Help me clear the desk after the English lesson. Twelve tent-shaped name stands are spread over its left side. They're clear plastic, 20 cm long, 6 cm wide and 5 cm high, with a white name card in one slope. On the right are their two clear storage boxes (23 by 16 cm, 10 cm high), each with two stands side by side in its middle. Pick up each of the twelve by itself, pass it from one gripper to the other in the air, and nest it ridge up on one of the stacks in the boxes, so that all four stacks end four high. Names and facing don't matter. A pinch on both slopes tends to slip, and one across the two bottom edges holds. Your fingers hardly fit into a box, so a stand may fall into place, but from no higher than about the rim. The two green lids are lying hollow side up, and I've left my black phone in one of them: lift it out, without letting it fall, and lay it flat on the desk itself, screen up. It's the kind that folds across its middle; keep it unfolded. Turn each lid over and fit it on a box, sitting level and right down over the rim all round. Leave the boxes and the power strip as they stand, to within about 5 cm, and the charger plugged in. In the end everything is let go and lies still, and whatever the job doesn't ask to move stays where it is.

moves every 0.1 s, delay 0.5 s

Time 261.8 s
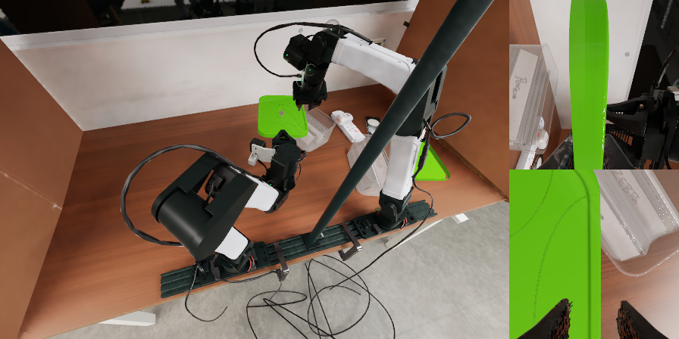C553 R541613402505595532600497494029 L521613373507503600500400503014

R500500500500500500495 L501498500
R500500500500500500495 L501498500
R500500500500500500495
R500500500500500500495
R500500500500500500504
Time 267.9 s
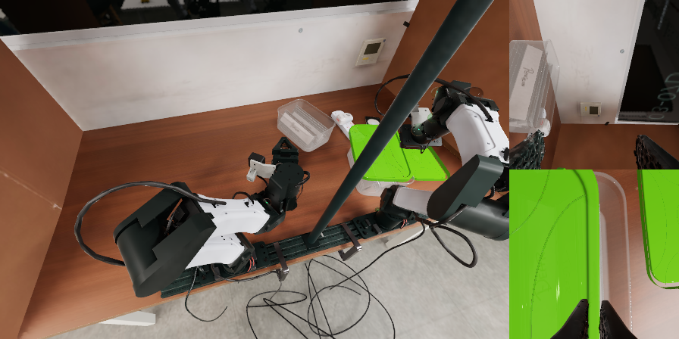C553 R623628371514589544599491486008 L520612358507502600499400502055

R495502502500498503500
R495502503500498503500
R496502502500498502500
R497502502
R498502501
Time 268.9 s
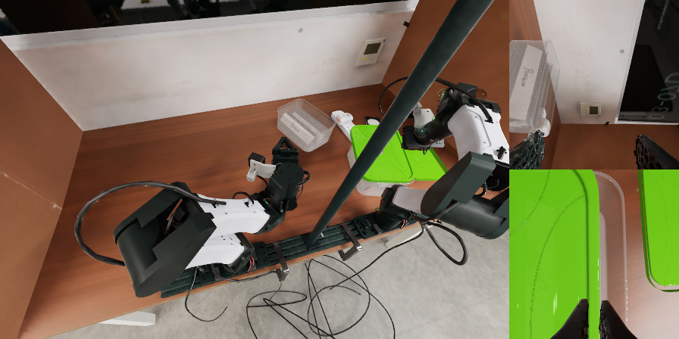C553 R624628371512588546599493489008 L520612358507502600499400502055

R506501501500500497500
R512501503501500495500
R514505502500500494500
R513509499499501494500
R512510498499501495500
R510510497499502496500
R508508497499502497500
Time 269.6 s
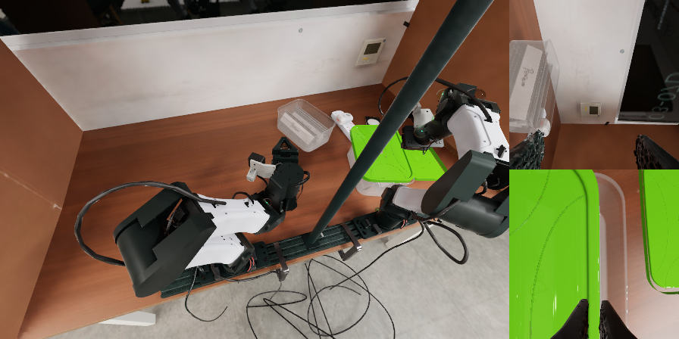C553 R625628372512588546599492489008 L520612358507502600499400502055

R505509496498502498500
R505508496499502498500
R505507497499502498500
R505504497499502498500
R506500497499502497500
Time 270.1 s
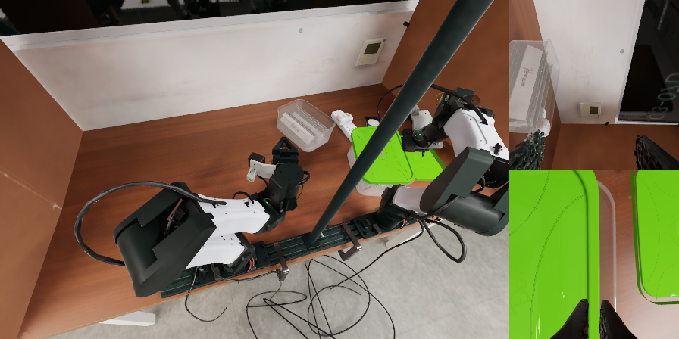C553 R627632373515587548599488491008 L520612358507502600499400502055

R506499497499502497500
R506499498500502498500
R504499498
R503499499
R502499499
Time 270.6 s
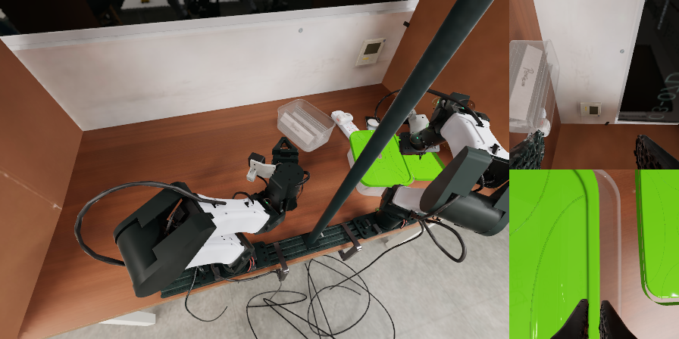C553 R627635373515587547599488491008 L520612358507502600499400502055

hold
hold
hold
hold
hold
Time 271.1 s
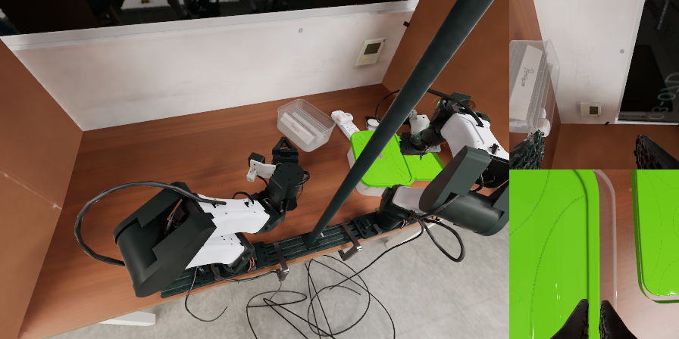C553 R628635372516587547599487490008 L520612358507502600499400502055

R503501503
R506503506
R509503509
R511504510
R511502511
R510498512
R508496512500499501500
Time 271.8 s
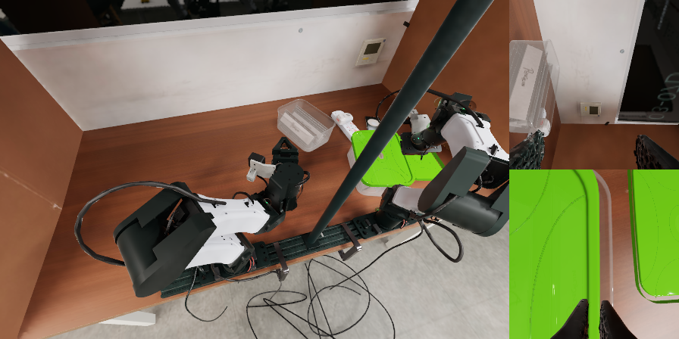C553 R629635373517586547598486490008 L520612358507502600499400502055

R508495512
R507497511500499502500
R506498510500499503500
R505499510500500505500
R505499509500500505500
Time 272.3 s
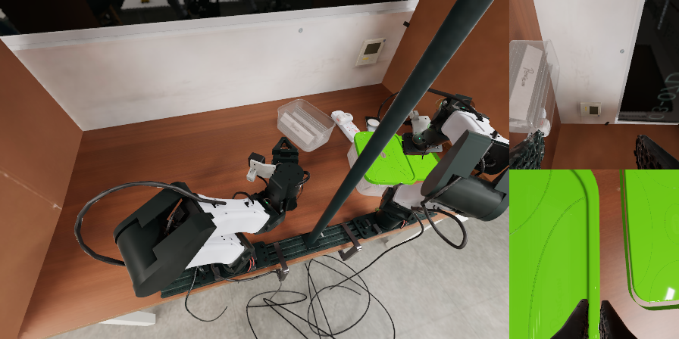C553 R633638375517588545598486489008 L520612358507502600499400502055

R504500509499500505500
R504500508499499504500
R503500507499500503500
R502502505499500503500
R500505504498500504500
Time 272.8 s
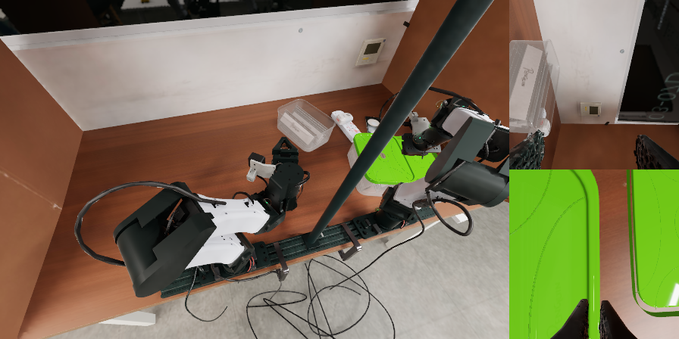C553 R634641376512590542599491490008 L520612358507502600499400502055

R499505502498500504500
R498505501498501504500
R497505500498501504500
R497505500498501503500
R497505500498501503500
